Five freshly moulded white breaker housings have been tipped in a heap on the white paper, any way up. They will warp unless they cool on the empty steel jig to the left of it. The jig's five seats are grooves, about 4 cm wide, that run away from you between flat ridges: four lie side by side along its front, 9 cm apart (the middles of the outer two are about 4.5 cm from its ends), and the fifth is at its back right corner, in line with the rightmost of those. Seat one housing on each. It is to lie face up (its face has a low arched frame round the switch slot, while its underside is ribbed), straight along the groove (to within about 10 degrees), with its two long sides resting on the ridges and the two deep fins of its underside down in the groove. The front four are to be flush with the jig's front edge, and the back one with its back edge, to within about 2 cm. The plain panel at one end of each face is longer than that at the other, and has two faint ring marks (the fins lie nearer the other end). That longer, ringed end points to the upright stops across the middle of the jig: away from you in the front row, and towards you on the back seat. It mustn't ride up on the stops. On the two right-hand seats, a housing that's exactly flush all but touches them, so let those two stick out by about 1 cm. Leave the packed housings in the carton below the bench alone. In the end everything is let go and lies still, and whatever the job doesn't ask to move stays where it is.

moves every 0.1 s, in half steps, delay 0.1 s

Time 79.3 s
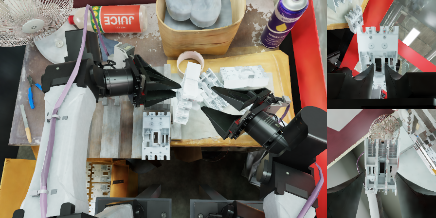C576 R521622288437527573467576443058 L493616294587544524527419552020

R547492491494508492500 L417514512532508531490
R538490496489512489500 L418522503534512540490
R537494501482516486500 L415526499532512544490
R541500506478520485500 L413530497530512545490
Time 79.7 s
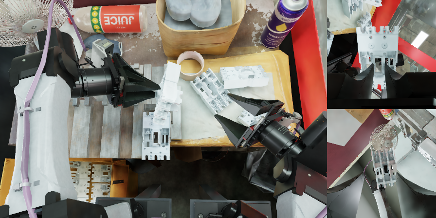C576 R526624286442538572462565435058 L482617292580554527540419542020

R545504508474524483500 L412534495529512546490
R549508510471524482500 L411532491526512546490
R549512510467526480500 L412528488524512547490
R551514510465524479500 L410524487526512549490
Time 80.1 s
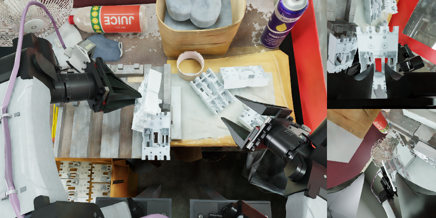C576 R531627285453555568457553427058 L470622290570565529557425533020

R552516508464526480500 L409520485524512550490
R553518509461526480500 L410516482524510550490
R555518508460526481500 L408512481524510550490
R555518508458526479500 L408514481524510550490
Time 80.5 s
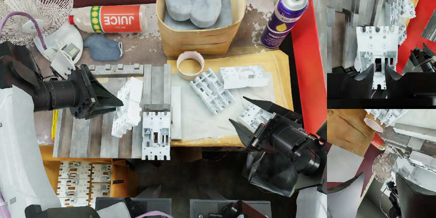C576 R537630285463571560452541422058 L460624287558574533570433525020

R553518506458526479500 L410516479521512549490
R549518504457524478500 L409520478518512549490
R551518503457522475500 L409526475517512548490
R554518503456522473500 L409528472514510547490
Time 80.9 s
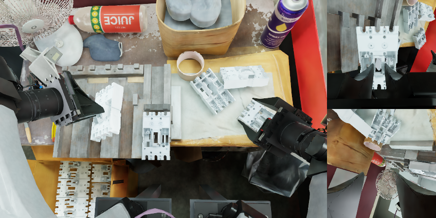C576 R543635284477588542446525419058 L446626283541581541585449515020

R554518503456522473500 L411528471514510547490
R555518502456520471500 L411524471514510547490
R554520501458518469500 L411524471513510546490
R557520501458516467500 L412524470512510547490
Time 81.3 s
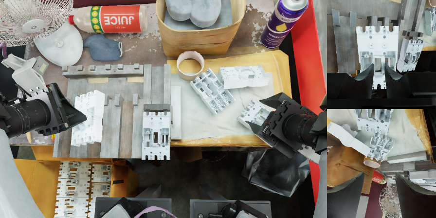C576 R549639284489597521442511419058 L434630280525584549594467508020

R556518499458516467500 L414524471512510547490
R545510502471512472500 L439516477506508533490
R542510502475510474500 L443516479505508532490
R540508502475508474500 L442518482505506529490
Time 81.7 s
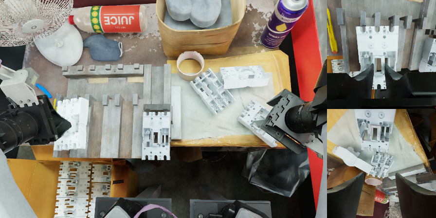C576 R555642283501600504439504421058 L425632277514583553598481504020

R535510503474508477500 L443518479505506529490
R528506503482506481500 L458512482502504522490
R524508504488504484500 L467516488501504517490
R521510504490502487500 L470518491501502517490
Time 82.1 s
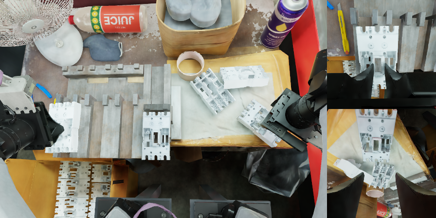C576 R557644283507600496438501422058 L421634275509583555599488501020

R518514506490502487500 L471522490500502516490
R515514506491502489500 L474520490500500513490
R514514504491502489500 L474516490500500513490
R514516504493502491500 L474516490500500513490
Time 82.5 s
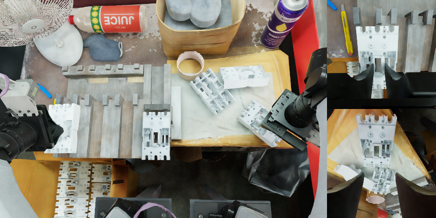C576 R559646283510599491437499422058 L419638275506582557600492500020

R514518504493500491500 L475516491500500513490
R511518501491500492500 L475512491499500511490
R506514498492500493500 L480508490497498510490
R506510498493500495500 L479504493499498508490
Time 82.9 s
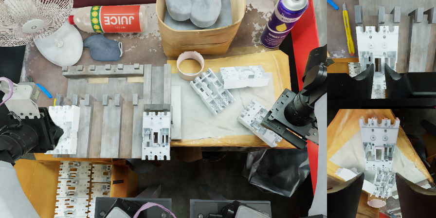C576 R560648283512599490437500422058 L419639274506582557600493500020

R503508498493500495500 L482504494499498508490
R503508498495500497500 L482502494499498508490
R503508498495500497500 L482502494499498508490
R503506498 L485500494498500507490
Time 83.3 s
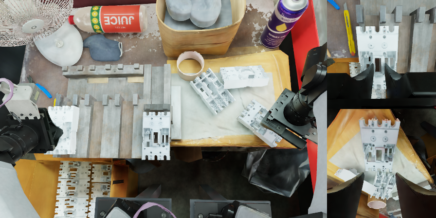C576 R560648283513599489437499422058 L417640274504582557600495500020

R502504499 L489500496
L493500498
hold
hold
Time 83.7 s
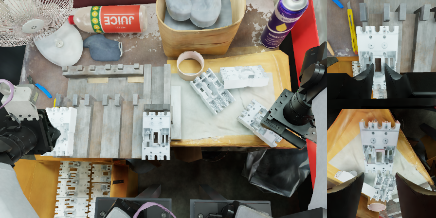C576 R560649283514598488437499422058 L416640273502583556600497500020

hold
hold
R502524496500502500500 L500504497498500501490
R504544492502504499500 L501508494
R504556482498506501500 L501510492498502504490
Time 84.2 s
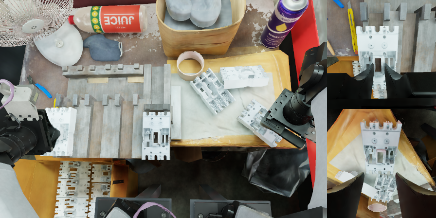C576 R560652283515598489437501422058 L416640273502583556600498500020

R502544480497506500500 L503512490
R503530488 L504520492
R504522492 L503524495
R505518493 L505526496
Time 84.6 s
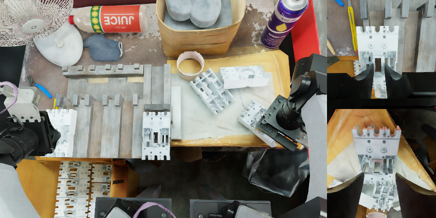C576 R560658282515598488436500423058 L416643273501583556600499499020

R504518492 L506524495
R502514493 L505518496
R505512496 L503516500
R506512501 L498514504
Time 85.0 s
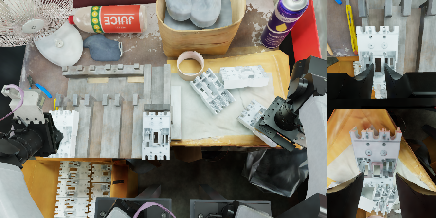C576 R560660282515598488436500423058 L416645273501583556600500499020

R507516502 L497516505
R507514502 L499520506
R504510499 L502520503
R505506496 L506520501496500495490
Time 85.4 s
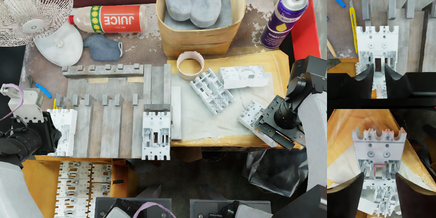C576 R561661283515598488436500423058 L414645274499582557600501499020

R505502496 L507516499
R505502496 L506516498
R505502496 L506516498498500494490
R505502496 L507516499498500494490
R505502496 L506514501
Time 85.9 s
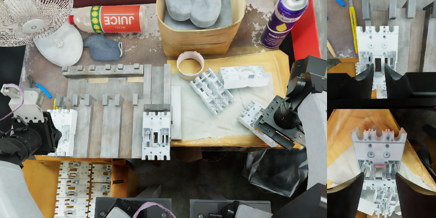C576 R561661283515598488436500423058 L415647273500583556600500499020

R503502498 L506508501
R502502496
hold
hold
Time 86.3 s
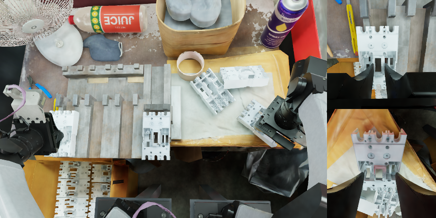C576 R561662282515598487435500424058 L415647273501583556600500499020

hold
hold
R500500500501500502460 L501500502500500500522
R500500500501500502460 L501500502500500500522
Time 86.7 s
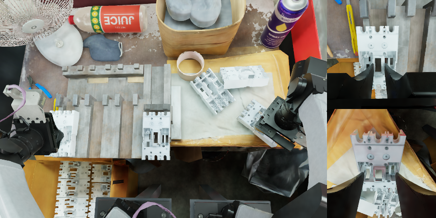C576 R561662282514598487435500424031 L415647273501583556600500499031

R498500501500500500460 L500500500500500500518
R500500503500500500481
R500500503500500500482
R500500503500500500482
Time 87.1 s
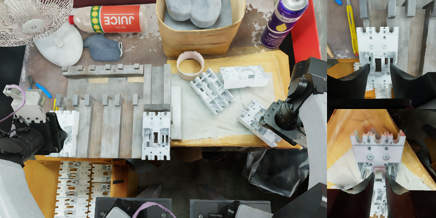C576 R561662282514598487435499424020 L415647273501583556600500499041

hold
R501484507 L497478502500500500516
R503468513 L493456508500500500516
R506444518 L490424510501500502510
R507424522506500498490 L482400516505500506500
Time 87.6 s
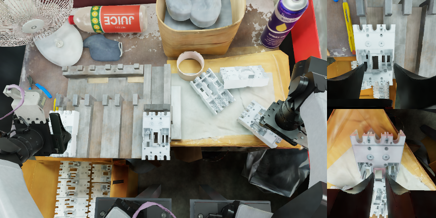C576 R561660282513598484435497424020 L416644273503584554600497499056

R495408519509492498490 L483402514505498506500
R482400516510484497490 L484412512502496506500
R463402514512470496490 L479426509501488504500
R446406515516458495490 L474438505500480503500
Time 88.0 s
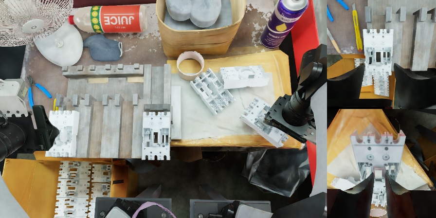C576 R558647282514598484441495420020 L414629274501583556600498502056

R432416510513450494490 L470448501497474502500
R428424503512446496490 L465454497497468502500
R427428501510444497490 L462458494496464501500
R427430501510444497490 L461458493496462501500
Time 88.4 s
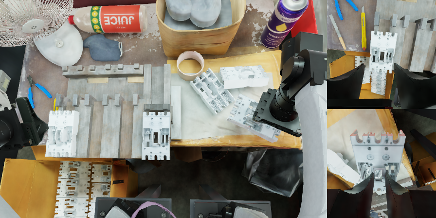C576 R545639282518598489464496407020 L410624275494583555599497515056

R427430501512444496490 L461458493494462502500
R426432500513444497490 L460456491494460502500
R428436499512444499490 L459456489494460502500
R426438497512444499490 L459456489494460502500
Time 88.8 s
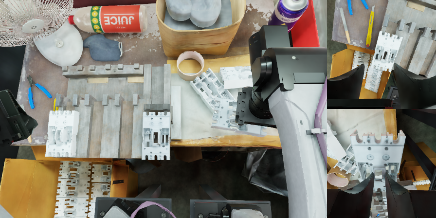C576 R534633282520598495488497401020 L406619275487585552595497530056

R426444497510444500490 L457458488494460502500
R425448495510444500490 L457458488494460502500
R427452494509444498490 L467468488495468504500
R425458493509444498490 L476478489497478505500
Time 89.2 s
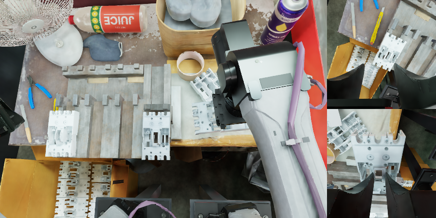C576 R520627280521598504521500402020 L402615275479586547589496546056

R427464494507446499490 L483484488497488505500
R427472494504446499490 L485484491497492505500
R427478494503444498490 L485484491498494507500
R424480494503444498490 L487484493499494506500
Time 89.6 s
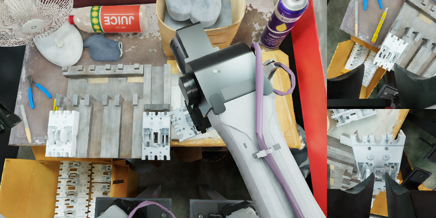C576 R507625279519598511547500412020 L401614274477586545587497549056

R424484494503444498490 L489488493498496504500
R424486494504444499490 L492492496
R427492494504444499490 L496498498
R425492495506444501490
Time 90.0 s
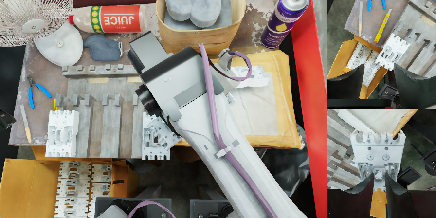C576 R495626277517597515570499428020 L400613273475586544586499550056

R422496498506442501490
R421498496506442501490
R419502495504442499490
R421504494503442500490
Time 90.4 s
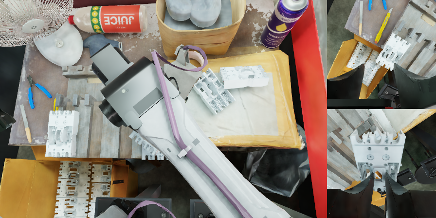C576 R482629276513597519587498451020 L400613273475586544586499550056

R419506495503442500490
R421508494504442502490
R424508494504444502490
R433506492504448502490
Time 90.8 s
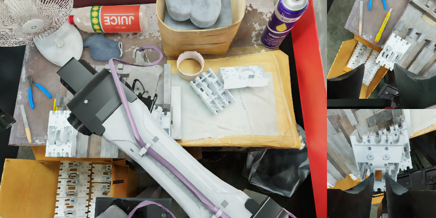C576 R471633275509597522596497473020 L400613273475586544586499550056

R444502493502456503490
R456504496502466503490
R465504497501474504490
R472504497501480504490
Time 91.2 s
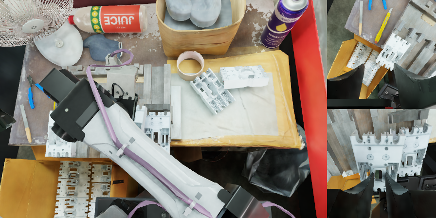C576 R465637275505597524599497490020 L400613273475586544586499550056

R477504493500484503490
R480506490500486503490
R481510489498486501490
R483514488497486502490
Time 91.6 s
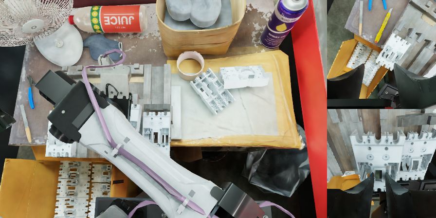C576 R462638276503597526600499493020 L400613273475586544586499550056

R487516487497486500490
R489512486496488501490
R492506486496490501490
R492502486496492501490
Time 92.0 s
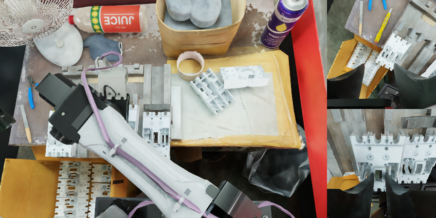C576 R461640276503597526600498496020 L400613273475586544586499550056

R493502488496492501490
R493502488496492501490
R493500488496492501490
R494500489497494500490
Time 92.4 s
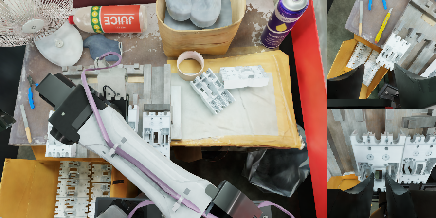C576 R461640275502597525600498498020 L400613273475586544586499550056

R495500494
R498498497
hold
R500496500
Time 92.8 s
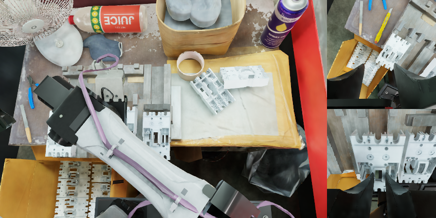C576 R461641274502597524600498500020 L400613273476586544586499550056

R498496501
R498496501
R498496501
R498496501
R498496501
R498496501
R498496501
R503502500
R509508498
R509520498
R512528496
R512526496
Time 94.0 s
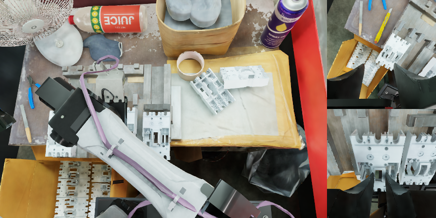C576 R460644274502597524600498500020 L400613273476586544586499550056

R512520496
R510512497
R507508499
R502508503
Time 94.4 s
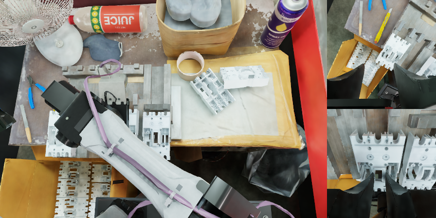C576 R460646274502597524600498500020 L400613273476586544586499550056

R501510504
R501512504
R502512503
R504512502
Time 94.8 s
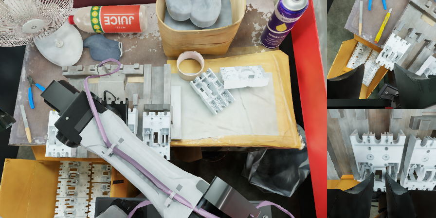C576 R460646274501597524600499500020 L400613273476586544586499550056

R504512502
R504512502
R504512502
R504512502
R506512501
R507510499
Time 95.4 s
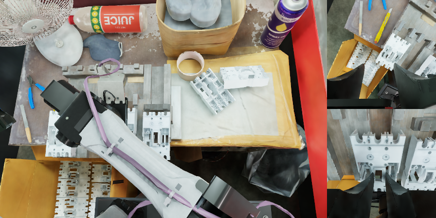C576 R459647275501597525600499500020 L400613273476586544586499550056

R507508499
R504506499
hold
hold
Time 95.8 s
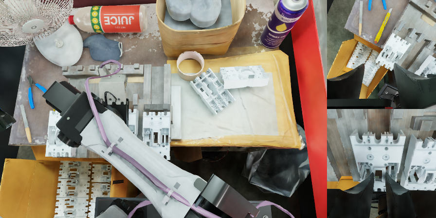C576 R460648274502597524600498500020 L400613273476586544586499550056

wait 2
R500498500500500500522
R500498500501500502522
R500498500501500502518
hold
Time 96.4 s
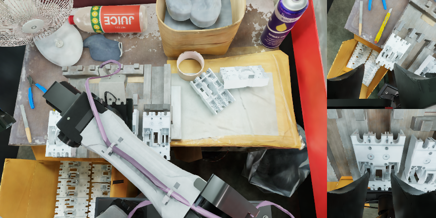C576 R460648274502597524600498500040 L400613273476586544586499550056

hold
hold
hold
R495474504500500500516
R491452507500500500516
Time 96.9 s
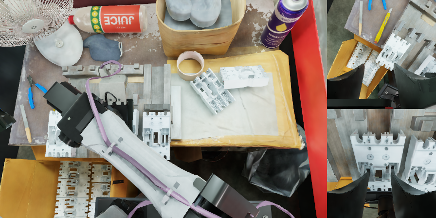C576 R460648274502597524600498500047 L400613273476586544586499550056

R484424512502500503510
R480414516505500506500
R499424518504496505500
R515436526504492502500
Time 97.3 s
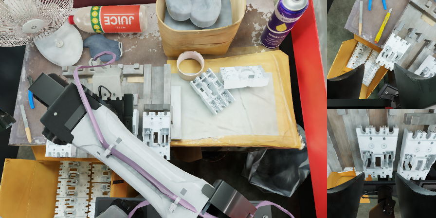C576 R461634274502597524600497501056 L400613273476586544586499550056

R541466539504484499500
R558486548506480501500
R559494543506478501500
R569496532504474499500
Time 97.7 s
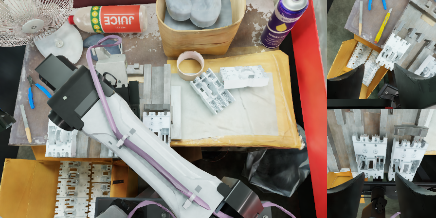C576 R468634281502597525600496507056 L400613273476586544586499550056

R568496531506470501500
R572502530503470500500
R574504533503470500494
R574506533504468499494
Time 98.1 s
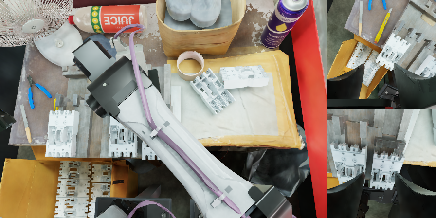C576 R481636289500596528598495519053 L400613273476586544586499550056

R570506531504468499500
R570506531504466499500
R570506534503466500500
R569506532503466500500
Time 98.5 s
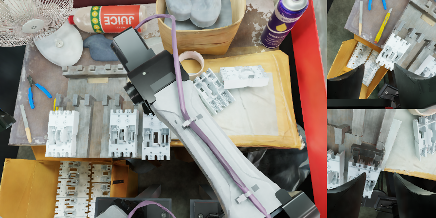C576 R492639294498595530595493530051 L400613273476586544586499550056

R569506532503466500500
R566506532506466501500
R564506533506466501500
R566508532504466502500
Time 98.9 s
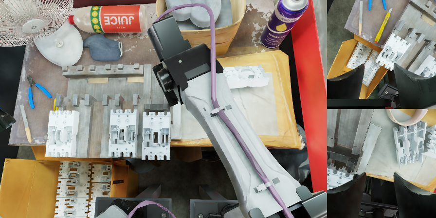C576 R507643302496595531590490543051 L400613273476586544586499550056

R560508531504466502500
R552508528504470502500
R533506520504474502500
R521512517502478503500
